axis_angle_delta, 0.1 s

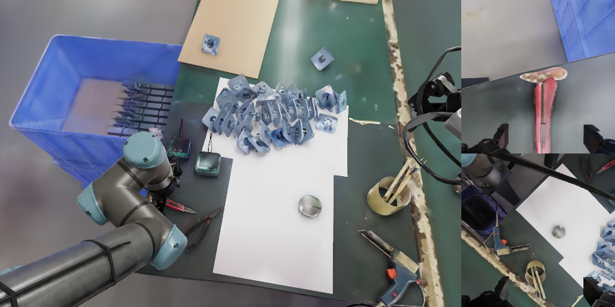R 387 -312 477, 4 -2 -100, 72 70 1, 87. L 386 172 35, 0 0 -100, 97 -23 0, 88. Camera 126 -41 902, 44 7 -89, 15 -99 0

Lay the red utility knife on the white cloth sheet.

right position: 0.0 0.0 0.0; gripper: 8.8
left position: -0.2 0.4 -0.1; rotation: 0.00 0.00 1.00 1.6
